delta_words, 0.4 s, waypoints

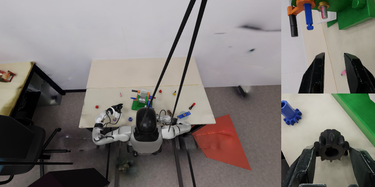R 27 1080 371, -76 56 32, 54 28 80, 39. L -174 981 433, 64 45 62, -21 88 -42, 22. Camera 1119, -1 87 49, 100 1 0

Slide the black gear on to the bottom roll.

R left 1 down 2 near 3 tipnear 1 close 39 L up 1 cw 1 tipleft 1 close 1
